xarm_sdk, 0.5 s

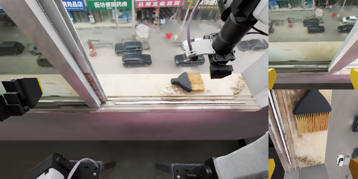R 367 -261 187, 15 -13 -98, 99 1 15, 94. L 187 276 316, 83 2 -56, 2 -100 0, 94. Camera 47 5 548, 48 2 -88, 2 -100 -1
right.set_servo_cartesian([366.8, -261.2, 187.5, 171.1, 7.6, 89.6])
right.set_gripper_position(846)
left.set_servo_cartesian([186.6, 276.5, 316.5, 179.9, -55.7, 1.3])
left.set_gripper_position(850)

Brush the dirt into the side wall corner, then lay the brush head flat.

finish()
